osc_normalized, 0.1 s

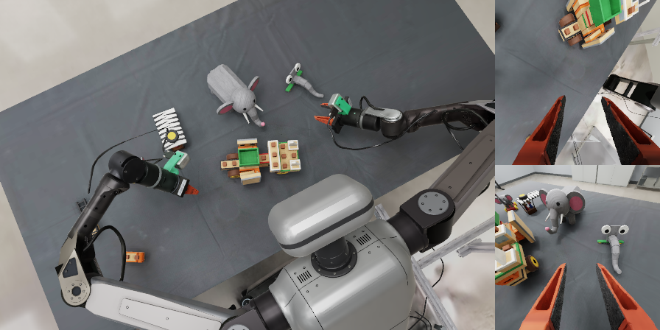R 393 -270 133, 70 48 -53, 53 -85 -7, 42. L 368 214 222, -32 -37 -87, -71 -51 48, 50. Camera 151 139 1281, 18 -10 -98, -49 -87 0

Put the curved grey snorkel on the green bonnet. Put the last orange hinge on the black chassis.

[0.022, -0.032, -0.019, 0.007, -0.015, -0.019, 0.14, -0.007, 0.030, -0.012, -0.009, -0.021, -0.019, -0.03]
